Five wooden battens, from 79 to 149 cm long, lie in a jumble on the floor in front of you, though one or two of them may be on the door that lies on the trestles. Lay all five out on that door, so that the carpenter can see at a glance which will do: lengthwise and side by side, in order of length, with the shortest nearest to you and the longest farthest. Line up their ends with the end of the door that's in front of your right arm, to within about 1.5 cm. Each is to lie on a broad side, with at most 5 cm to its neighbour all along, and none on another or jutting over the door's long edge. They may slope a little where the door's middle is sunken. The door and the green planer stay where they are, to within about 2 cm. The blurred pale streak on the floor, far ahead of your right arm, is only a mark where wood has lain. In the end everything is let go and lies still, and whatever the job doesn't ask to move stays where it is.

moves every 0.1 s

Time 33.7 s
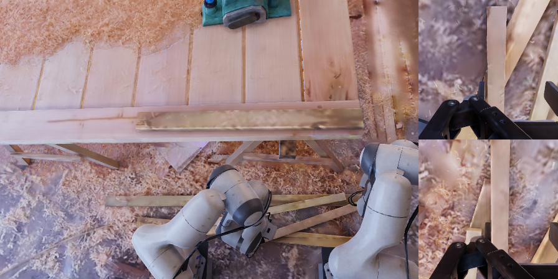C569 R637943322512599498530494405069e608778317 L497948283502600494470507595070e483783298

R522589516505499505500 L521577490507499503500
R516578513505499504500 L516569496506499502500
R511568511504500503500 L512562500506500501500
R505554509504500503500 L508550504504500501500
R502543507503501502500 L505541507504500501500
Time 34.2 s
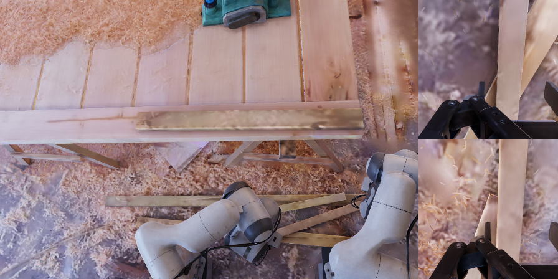C569 R643968325509600500532497405069e618803316 L502970278501600497468503595070e491804289

R500528505502501502500 L504527508503501501500
R499516503 L503516507503501501500
R499508501 L502508505
R499503499501502502500 L501504505502502501500
R498502498501502502500 L501502504502502501500
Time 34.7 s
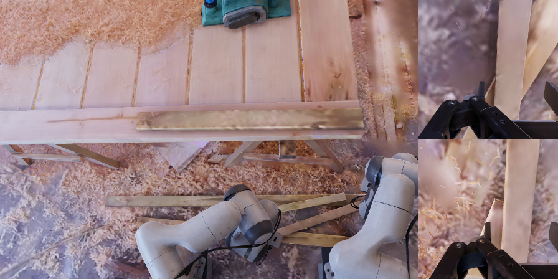C569 R643973327509600502533499406069e619809315 L503975279501600498467502595070e491810288

R497501497501503502500 L500502504502502501500
R498501497 L499502503
R498501497
R498500498
hold
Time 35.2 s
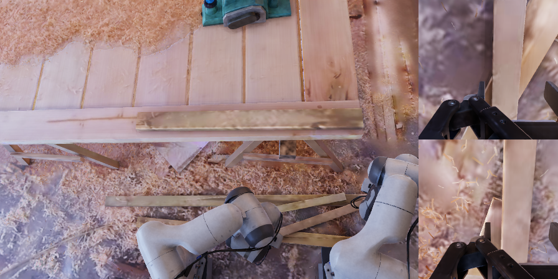C569 R643974326508600502530500405069e621809314 L503975280501600501469500595070e492810286

hold
hold
hold
hold
hold
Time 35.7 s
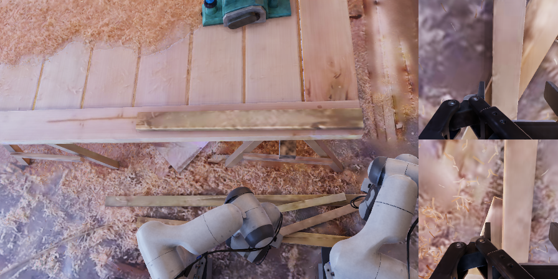C569 R643974326507600502530500405069e621809314 L502975280500600500469500595070e492811285

R501505498 L501506499
R502512495 L502512498
R503522494 L502522498500501500500
R505532495 L502531498
R506537498 L501536498
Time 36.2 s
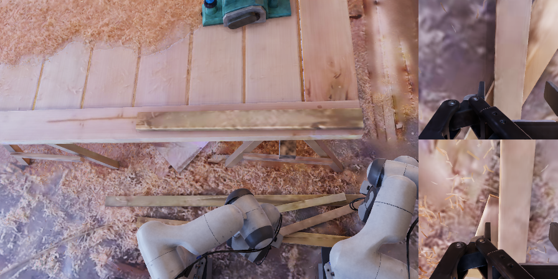C569 R642978324507600502531499405069e621813314 L502980279500600499469501595070e491815284

R506540501 L502538499
R506537503 L502535500
R505533505 L503532500
R505527505 L504525501
R505521505 L504519501
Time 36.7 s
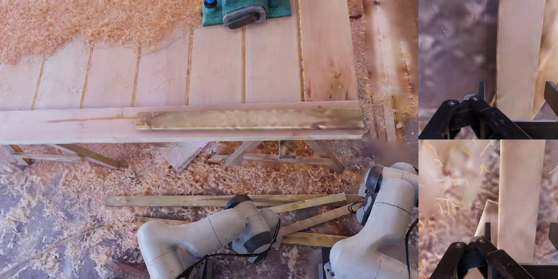C569 R642989323507600503532501405069e621824310 L502991279499600500469500595070e490824281

R505515504 L504512500
R504510503 L504507500
R504507502 L503504500
R504505501 L503502500
R503505501498502499460 L502502499500501500460
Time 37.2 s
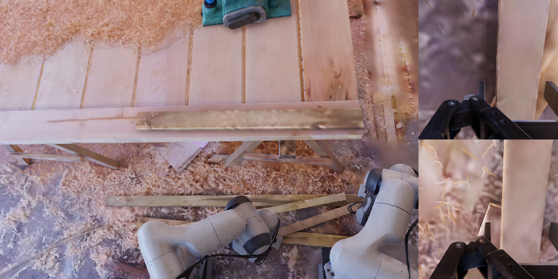C569 R643991324507600504532501405067e621826309 L503993279500600500469500595069e489827280

R503505500498502500460 L501501499500501500460
R502504501498502500460 L501501499500501500460
R502503500499501500460 L500501499500501500460
R502501500500500500460 L500501500500501500460
R501501500500500500460 L500501499500501500460
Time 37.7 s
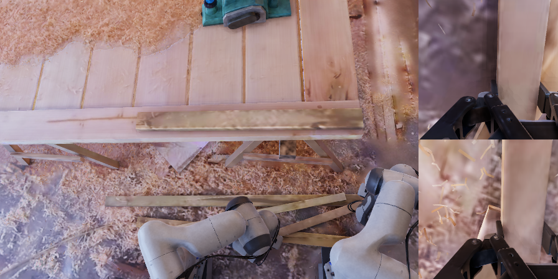C569 R643992324507600502530500405044e622826309 L503993279500600500469500595045e490827280

R501501500500500500460 L500501499500501500460
R501501500500500500460 L500501499500501500460
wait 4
R502496500 L500495499
R502490500 L500490499
R501480500 L500480499
R501470500 L500470500
R501460500 L499459500
R500451500 L498451500
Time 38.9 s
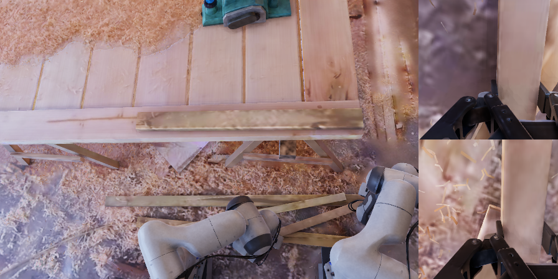C569 R644988324507600502531500405044e622823310 L503990279500600500469500595045e490823281

R498444498499501499490 L495444502
R495439496 L491439504499502500490
R491433494498503499490 L485433507497503499490
R488427491497504499490 L481427509497504499490
R485419489496505498490 L476419513496505499490e484421540
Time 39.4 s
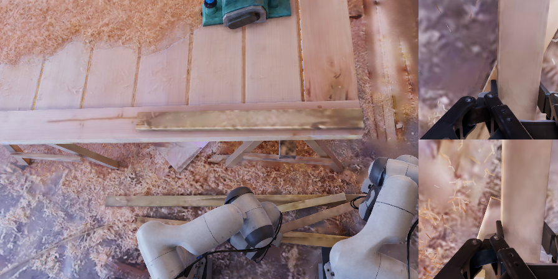C569 R643973325507600501529499404044e621807314 L502975282500600499471501596045e491808287

R482412487496506498490 L472412516496506498490
R479405485496507498490e473402505 L469404518495507498490
R477400484495507499490e473396497 L466399519495508499490
R474397483495507499490 L464395519495508499490
R473395480495508499490 L463393517495508499490
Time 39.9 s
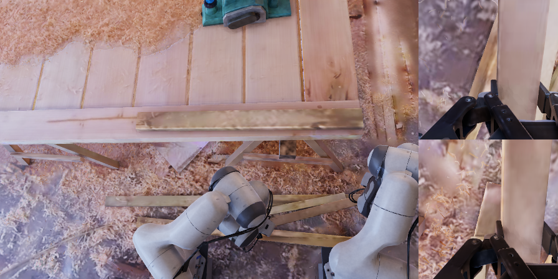C569 R637947324509600497522495403044e614781316 L493948291501600495478505597045e482782299

R472394477495508499490 L463392515495508499490
R471395476496508499490 L462393513496508500490
R470397476497507500490 L463395512497508500490
R470399476498507500490 L463397511498507500490
R470402476498507500490 L465401510498507499490
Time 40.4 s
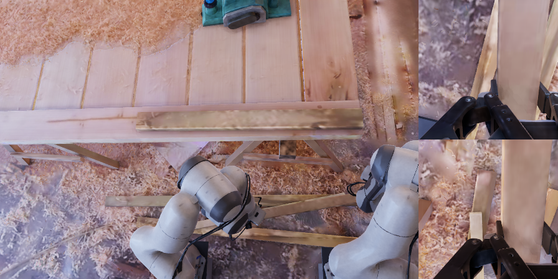C569 R630917320509599491515490402044e606749303 L484917298500599490485510598045e463749297

R469405477499506500490 L465404509499507499490
R468409479500506500490 L465409510500506499490
R467413482501506500490 L465413511501506499490e421429419
R468418483503506500490 L465418512503506499490e436440402
R467422485504506501490 L465422514504506500490
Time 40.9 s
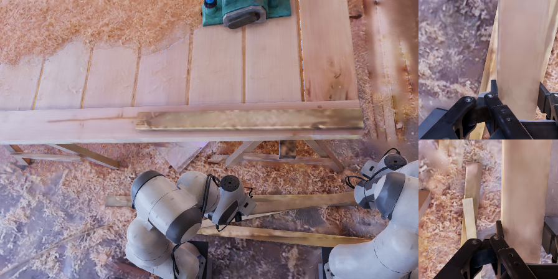C569 R622890315509599486509486401044e597726276 L475890302500599485491515598045e439725279

R468423485505505501490 L466424513505506500490
R469423486505505501490 L468424511505505500490
R468421486505505500490 L468422512506505500490e474494362
R467420487506505500490 L467421512506505500490e477508365
R464417488506505500490 L464419514507505500490
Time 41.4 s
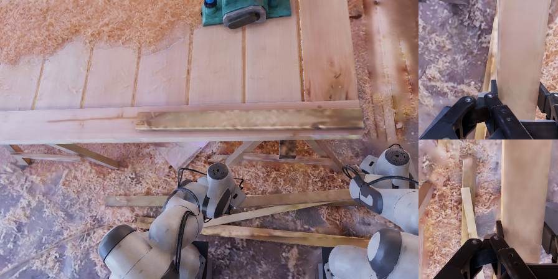C569 R614865312508599486504485401044e586717243 L467865306499599485495515599045e426718243

R462416489507505501490 L463417514507505500490
R461414489507505501490 L462415514508505499490
R460413489508505500490 L462413516508505499490
R461412492508504500490 L463412517508505499490
R461412495508504500490 L464411519508505499490
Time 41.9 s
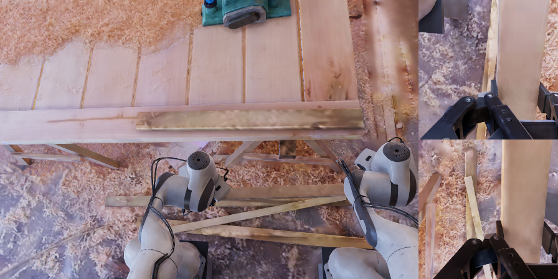C569 R603835310507599489500489401044e579724209 L455835310498599489500511599045e419727212

R461414500507504500490 L464412522508504499490
R461416504507503500490e513523462 L464414524507504499490
R461420511506503500490e515512482 L465417528506504499490
R461423517505502501490 L465420532505503499490
R462428524504502501490 L465425537504503499490
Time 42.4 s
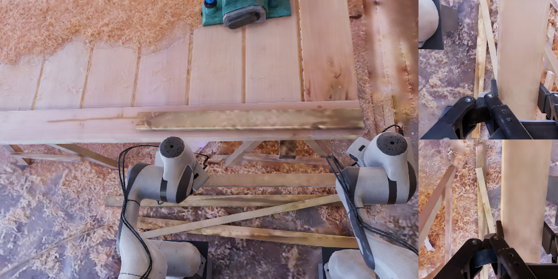C569 R590805314508600496497497400044e580731197 L442806318498600496503504600045e418732204

R462432530503502501490 L466430541503502499490e506481529
R462437539 L466436548e504475540
R462441546501501501490 L466440553501502500490
R462446554 L466446561
R462450560 L466450566
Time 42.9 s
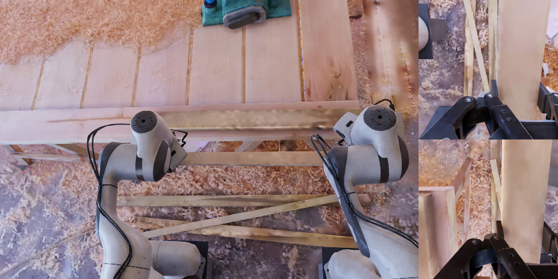C569 R578784328508600501496501400044e580725208 L430783333499600501503499600045e419726214

R462457565 L467457570499501500490
R463462568499500500490 L467463574
R464470571 L469471577499502499490
R466475572 L471476579
R470482570 L475483577
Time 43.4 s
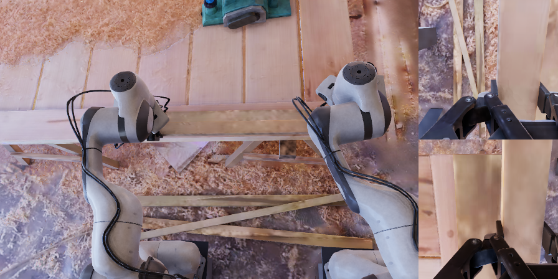C569 R567773352507600501496501400044e579717233 L419773357498600501503499600045e419718237

R473486568 L478488575
R476492563 L481494569
R477496558 L483498565
R479501550 L485503557
R481504544 L486506550
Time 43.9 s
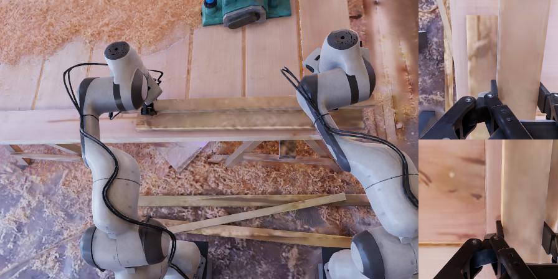C569 R561775373506600499496499400044e579718256 L413774378498600499503501600045e418717259

R483509535 L488511542
R485512529 L490514536
R488513521 L493516528503502499490
R490513517503501499490 L495516523503502499490
R492510512504501499490 L496512518504502499490
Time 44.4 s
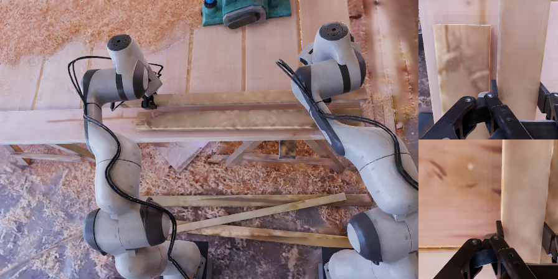C569 R558782381506600496496496400044e579720266 L410782386498600496503504600045e418718269

R492506508504501499490 L497509514504502499490
R493502505504501499490 L498504511504502499490
R493499503504501499490 L498501509504502499490
R493497503504501499490 L498499508505502499490
R493497503504501499490 L498499508505502499490
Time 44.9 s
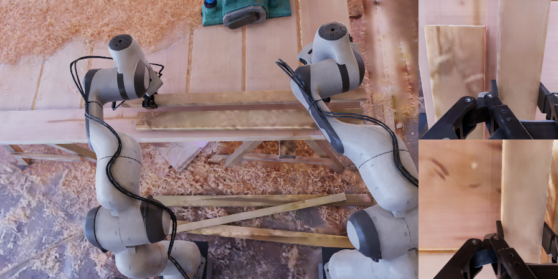C569 R558784382506600496496497400044e579720268 L410784388498600496503504600045e418719271

R493497502504501499490 L498499508505502499490
R495497500503501499490 L500499506504502499490
R498498498 L502499503502502499490
R500499497 L505498501
R502500497 L507498500
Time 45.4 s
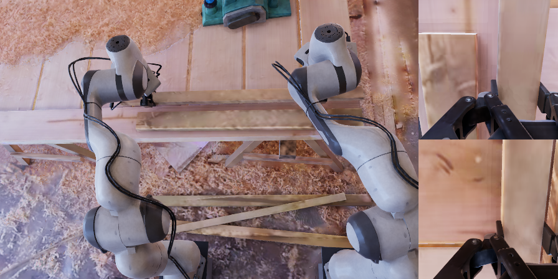C569 R556783383507600499495499400044e579720267 L409784390498600499504501600045e417719271

R501500498 L506498499
L505498499
L504498498
R498501501 L503499498
R498501501 L503499498
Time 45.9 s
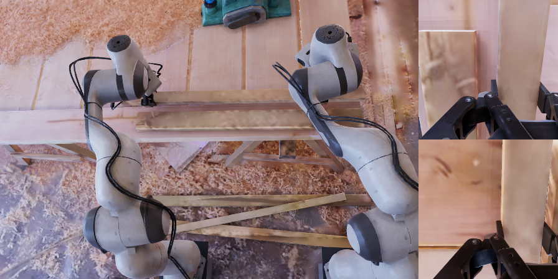C569 R557783382507600499495500400044e579720266 L409784390498600500505500600045e417719270

R498501501 L503500498
R498501501 L503500499
R498501501 L503500499
R498500501 L503500499
R498500501 L502500499
R498500501 L502500499
R498500501 L502500499
R498500501 L502500499
R498500501 L502500499
R498505501 L503505498
R499509501500499500490 L504510498500500500490
R500515501 L504515498
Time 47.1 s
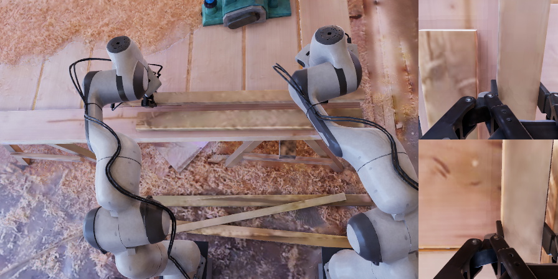C569 R557785382507600499495499400044e579720266 L409785390499600500505500600045e417719270

R500518501 L505518498
R500517501 L505518498
R500515501 L505516498
R500511501 L504513498
R500509501 L504510498
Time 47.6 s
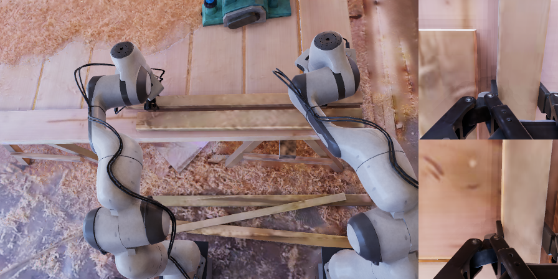C569 R558791382508600499495499400044e579720266 L410791389499600499505501600045e417719270

R499504501 L504505499
R499502501 L504502499
R499501501 L503501499
R499501501 L503501499
R499501501501499500514 L503501499500499500514
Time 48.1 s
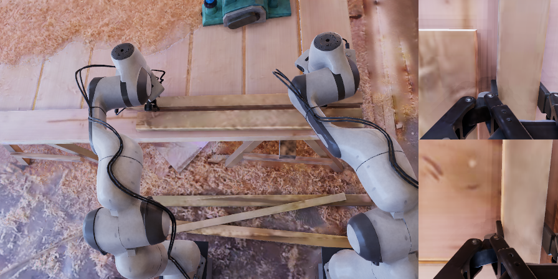C569 R558792382508600499495499400044e579720266 L410792389499600500505500600045e417718269

R499501501501499500512 L503501500500499500512
R499502501501499500512 L503501500500499500513
R502502500500500500506 L498501499500499502506
R508502499 L491504499
R510501500 L488505499499498502500
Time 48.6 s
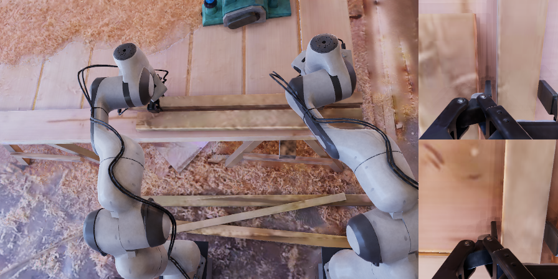C569 R555792383507600500497500400056e578720266 L413791389501600500506499600057e418718268

R509500500 L488505500499498502500
R507499500 L490503500
R504499499 L493502501
L497502501
L499501501
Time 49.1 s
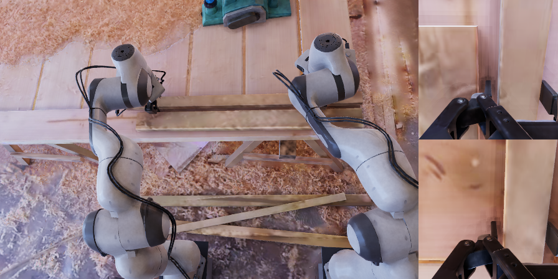C569 R558792383507600500496500400056e579720266 L410792389500600500504500600057e418718268

R499499498 L501501501
L501501501
L502500501
L502499501
L501498501
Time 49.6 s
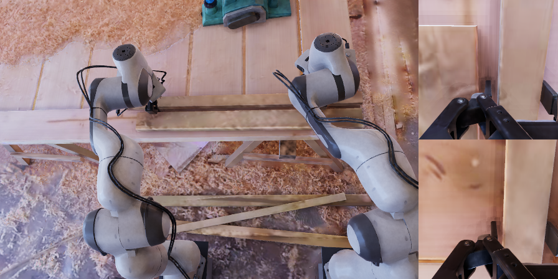C569 R558792383507600500496500400056e579720266 L411792389499600500504500600057e418718269

L500498501
L500498501
L500498501
L500498501
L500498501
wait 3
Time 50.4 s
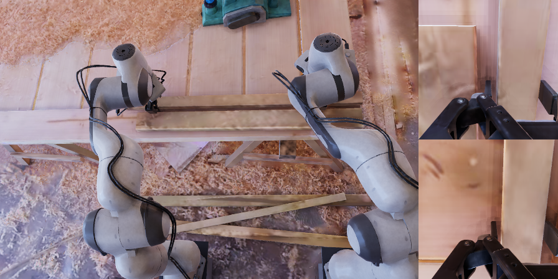C569 R557792382508600500496500400056e579720265 L411792389499600500504500600057e418718269

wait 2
R500490501 L500491500
R500480501 L500481500
R501470501 L501471499
R501463501 L501465498
R509465495 L504467487
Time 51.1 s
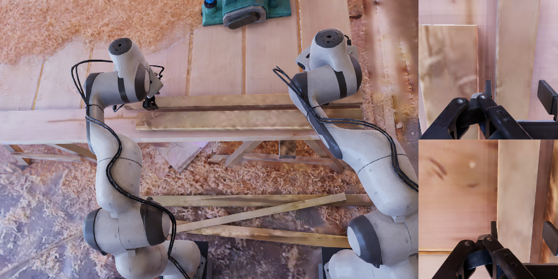C569 R558784381508600500496500400056e579719264 L411784389499600500504500600057e418718268

R517469489499499502500 L507472477500499500500
R533475477499498503500 L512477458
R546479468498498504500 L516480443500498501500
R560484456498498505509 L521485425500498501509
R567489446498498505509 L524490412501497502509
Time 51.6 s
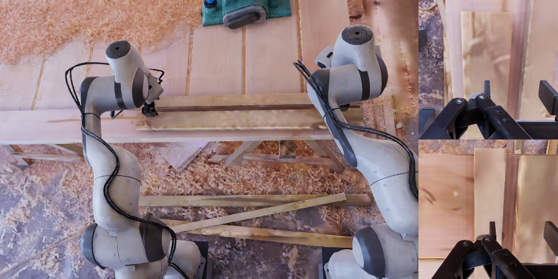C569 R572774371505600497498497400062e581718254 L415775375499600498502502600063e418717257

R569500439498498505506 L528501404501497502507
R568509435498497505500 L529511401501497502500
R564524435498497505500 L531525403500497502500
R560534436498497505500 L531536407500497502500
R553546440498497505500 L532548416499497501500
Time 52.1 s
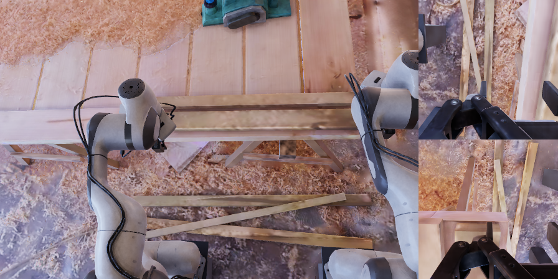C569 R597779346499600491501491400065e582717234 L424777344496600496499504600066e420720229

R548554446499497504500 L532556424499497501500
R542564454500497503500 L530568435499497500500
R539572459501497502500 L529577445499497500500e497527447
R533579465501497500500 L527587458499496500500e495521462
R528584468501497499500 L526593467499496500500
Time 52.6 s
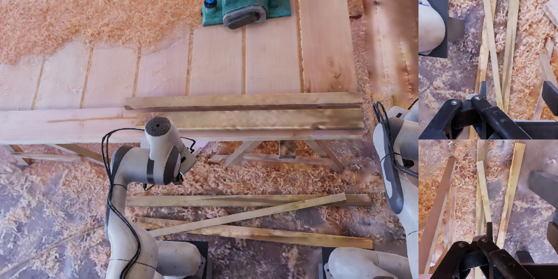C569 R611804328493599487504487401065e583719223 L434800322495599490496510599066e419727212

R521586474501497499500 L524597476499497500500
R516587478501497499500 L522598482499497500500
R512586482501497499500 L519599486499497500500
R510587486501497499500 L517599488499496500500
R508588490502497499500 L515600490499496500500
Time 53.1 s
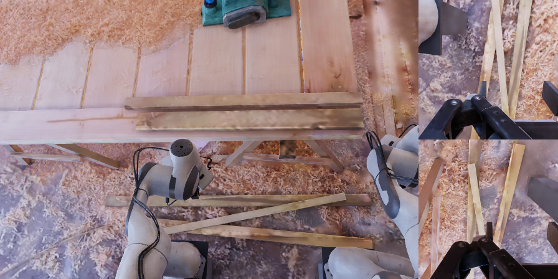C569 R613837318492599486507487401065e584718226 L442835316495599487494513599066e419724218

R507588492502497499500 L514600490499496501500
R505589494502497499500 L513600490499497501500
R502589496502497499500 L513601490499497501500
R498586500503498500500 L511597490498497500500
R495582502503498500500 L510593489498497500500
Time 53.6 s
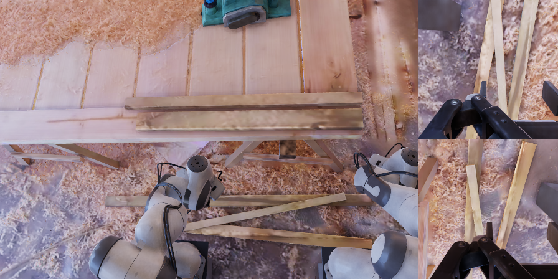C569 R611869314491599489509490401065e589717248 L446869314493599488492512599066e425718247

R496574504 L507584491498497500500
R498568505501498499500 L506577492499497499500
R497569508502497498500 L508575492499496498500
R495572511502497499500 L509576493499496498500
R490582514502496499500 L509584492500496498500
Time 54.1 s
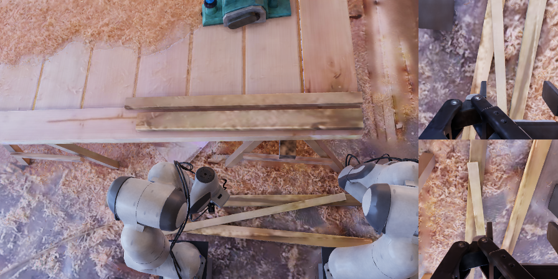C569 R607892313491599493510494401065e592727279 L447895312492599488490511599066e431727287

R487591516502497501500 L509592490501497500500
R481599519502497502500 L508597488502497502500
R475604521502498504500 L505600488502498503500
R470607524502499504500 L503600489503498503500
R466607527503499504500 L500598490505497502500
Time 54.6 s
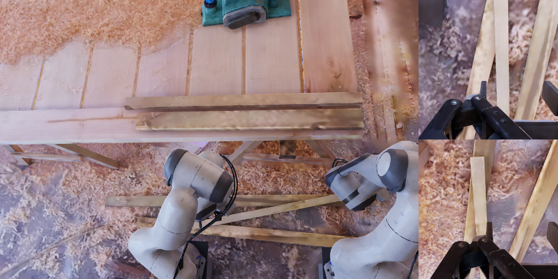C569 R599923316490599494515495401065e610755305 L449927308489599490487509599066e458759310

R466606528503499504500 L499595491506497502500
R466605528503499503500e502612539 L499593491506497502500
R472599526503500502500e492603529 L500587493506497501500
R477593522503500500500 L503581493505497500500
R485582517503501499500 L505570494504497499500
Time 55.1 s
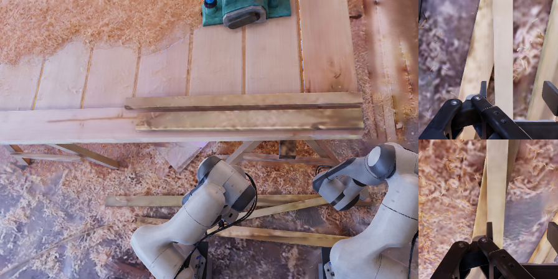C569 R588954324485599495517498402065e614789318 L447959304484599494486503599066e474794311

R490573514503501499500 L506561496504497498500
R496559511 L506547498504497498500
R500549508 L506537499503497498500
R502534506 L507522499502497498500
R502523504 L507510498502497497500
